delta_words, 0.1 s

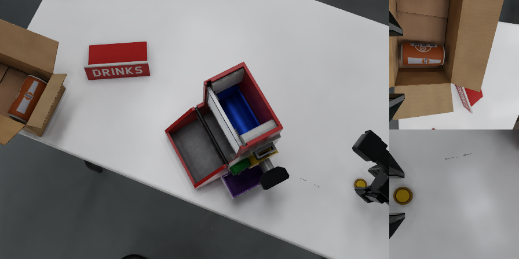R 384 1022 147, -16 98 14, 63 0 77, 48. L -443 881 310, 49 83 27, 86 -40 -32, 77. Camera 1075, 0 97 25, 100 0 0

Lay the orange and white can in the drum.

R right 0 close 1 L left 6 down 4 away 1 cw 1 tipleft 2 close 1
